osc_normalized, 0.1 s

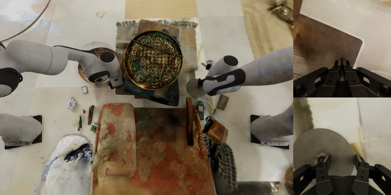R 285 -394 19, 1 7 -100, -17 -98 -7, 47. L 301 177 24, -1 0 -100, -34 94 0, 1. Camera -154 -23 1017, 34 1 -94, 0 -100 -1

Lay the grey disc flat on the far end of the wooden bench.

[0.017, 0.007, 0.019, -0.003, 0.005, -0.055, -0.11, 0.000, 0.000, 0.000, 0.000, 0.000, 0.000, 0.99]
